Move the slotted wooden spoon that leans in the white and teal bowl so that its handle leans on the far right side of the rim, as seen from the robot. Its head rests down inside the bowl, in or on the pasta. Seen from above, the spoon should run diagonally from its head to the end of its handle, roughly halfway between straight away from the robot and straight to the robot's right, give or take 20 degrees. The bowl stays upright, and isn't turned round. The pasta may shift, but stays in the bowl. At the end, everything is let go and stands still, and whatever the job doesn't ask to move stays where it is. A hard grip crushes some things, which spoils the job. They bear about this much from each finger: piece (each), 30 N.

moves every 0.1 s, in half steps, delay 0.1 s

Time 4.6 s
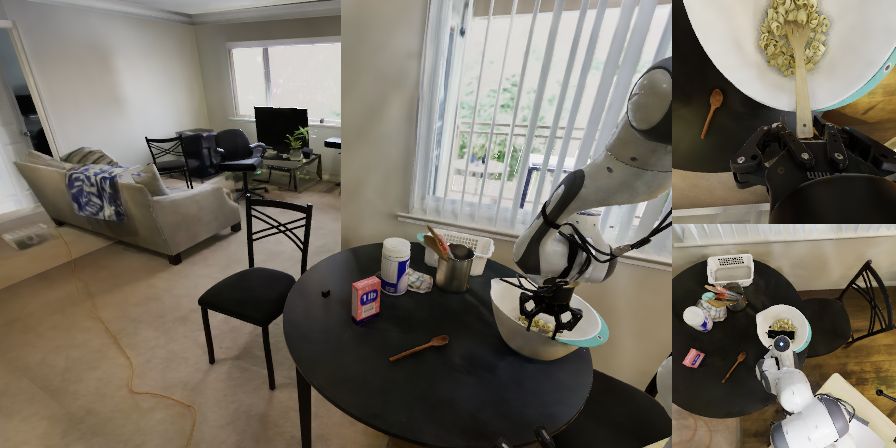C525 R637663421499600499583501444049e617508352

R509488499501500497460
R504488500502500499466
R502488499502502499474e526492484
R498486497500502500474e526490482
R499486491500502500474
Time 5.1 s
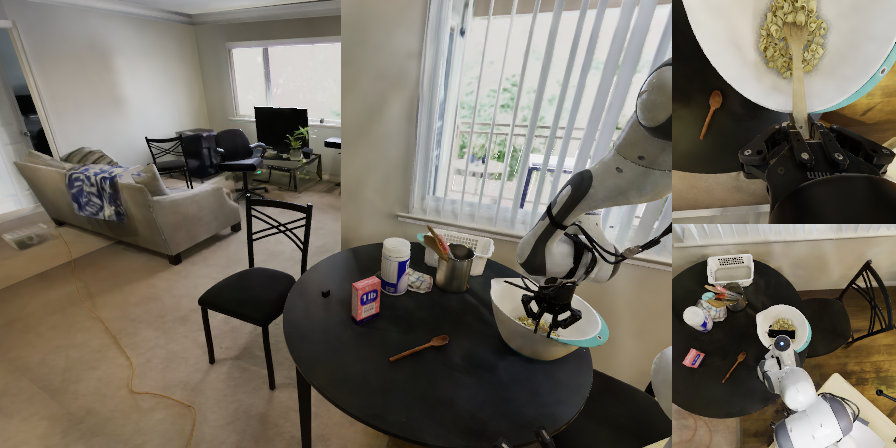C525 R638662421500600500583500444025e620507351

R495474480
R483462468
R475446459
R472434454
R476428456
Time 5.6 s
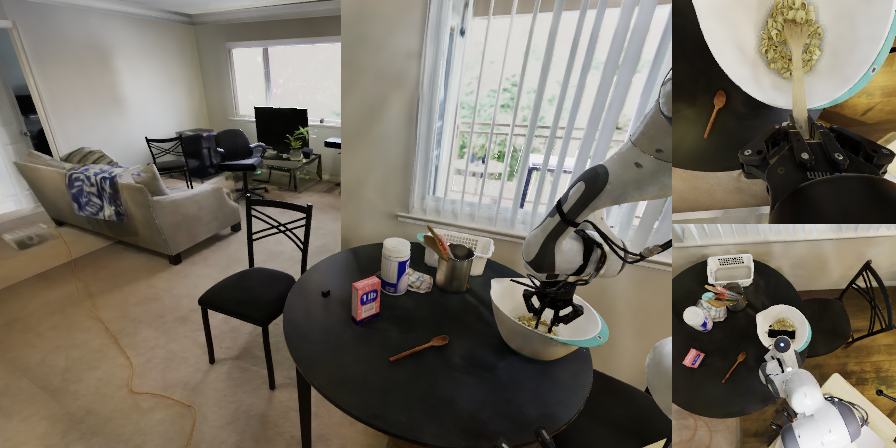C525 R637657420500600501582500443025e622505345

R479428459
R481446465
R484462470
R484482474
R486496478
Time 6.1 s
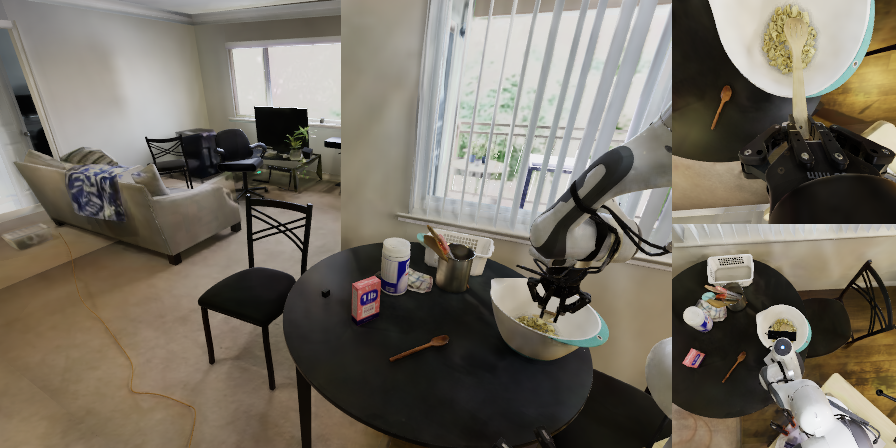C525 R635646417500600502582501443025e621500334

R489502481
R488506484
R488504484
R489504486
R490504487
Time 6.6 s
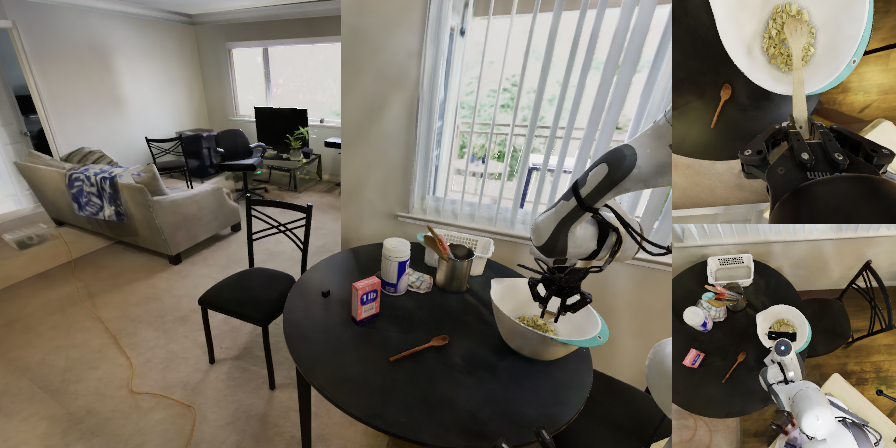C525 R635645416500600501582500443025e621499332

R495502491
R500500496
hold
hold
hold
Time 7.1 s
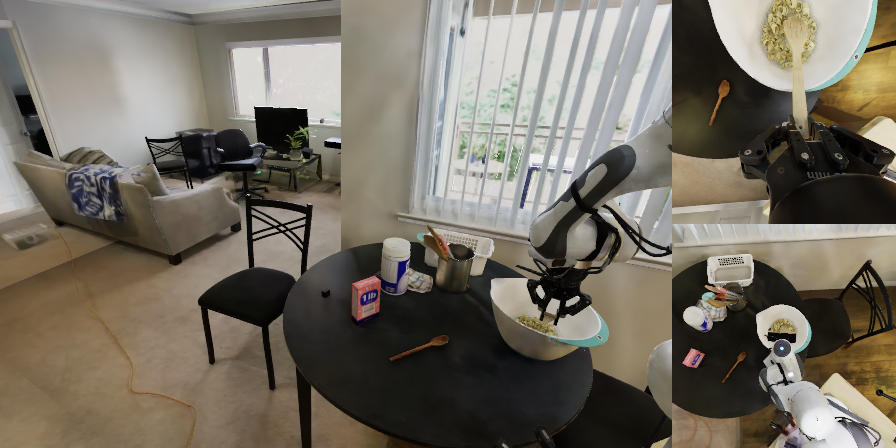C525 R634646414500600500582500443025e620499332

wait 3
R492500502500502500490
R488500507500506500490
R465500524500524500490
R445500540500542500490
R421502574499564503490
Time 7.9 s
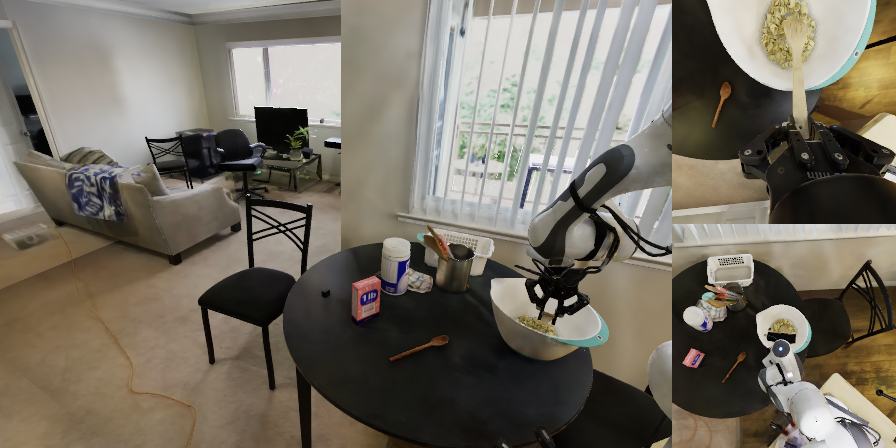C525 R633645415500600500580500441025e620499332

R407504601499580503490
R409512631498590504490
R416520647496596505490
R436524663494598506490
R451526673495600508490
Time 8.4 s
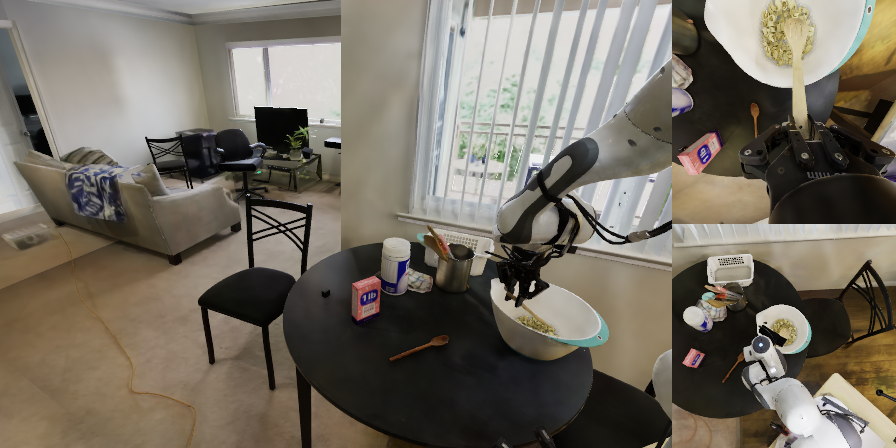C525 R616642431499600501539502408025e617502340

R475524682495600508490
R491522686497600507490
R516520684498598508490
R531518685498598508490
R553518676500598507490
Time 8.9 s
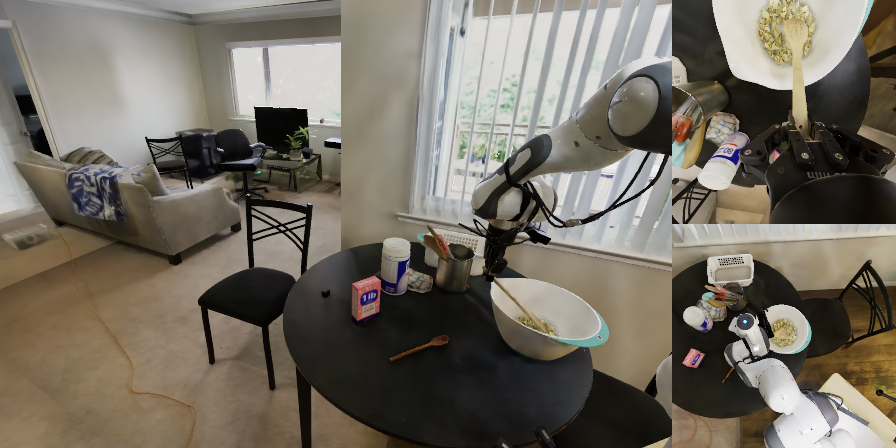C525 R613641459495600503477502403025e614512358

R569518671500598507490
R587520658501598506490
R599522651501598506490
R616524633502598503490
R628526619502598503490
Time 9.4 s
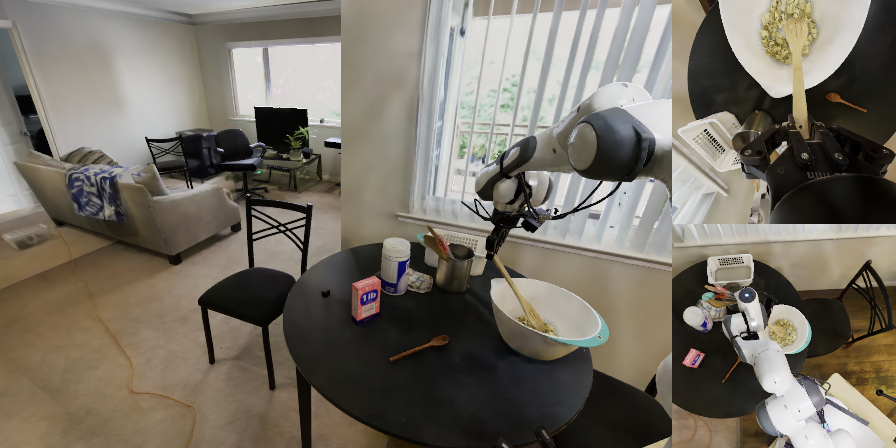C525 R627639485495600508425501434025e615525371

R641528597499598503490
R649530580499598503490
R653534555499598503490
R655538535499598503490
R645550508497596502490
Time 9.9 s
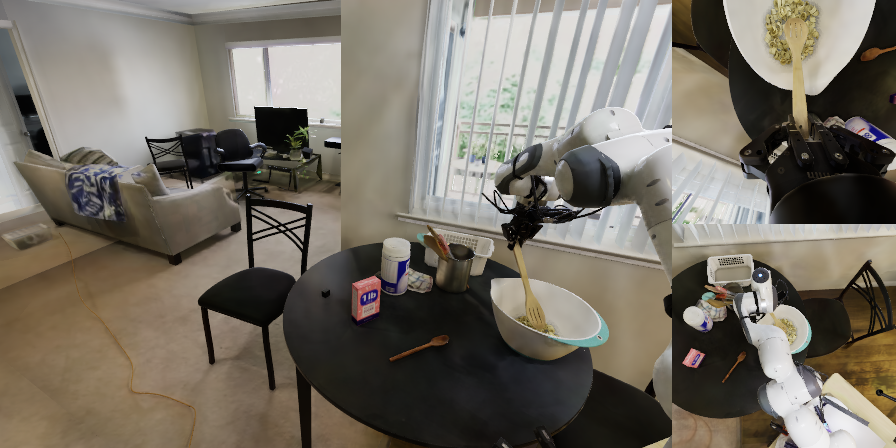C525 R654639497500599510400501491025e620538380

R638560488497592502490
R607574475495576503490
R577586469493562504490
R540590473493538504490
R514592480493522504490
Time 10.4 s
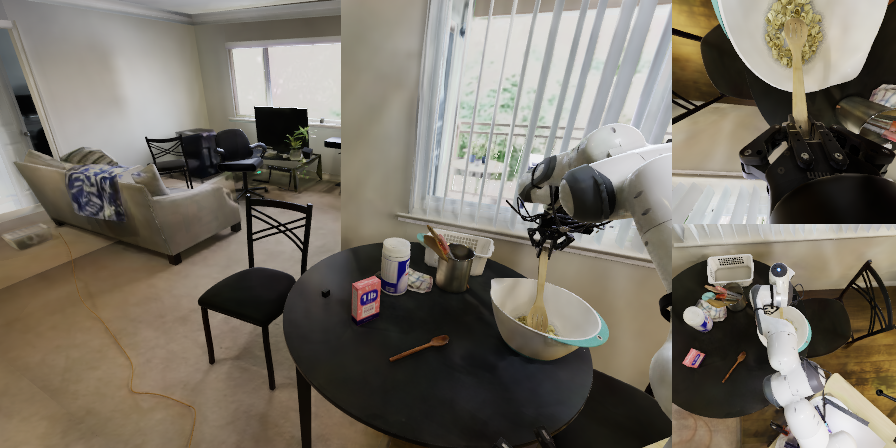C525 R676646492504600507408501540025e626545383

R500580488495510503490
R498570492495506503490
R499554498e517530508
R499544503
R503536505
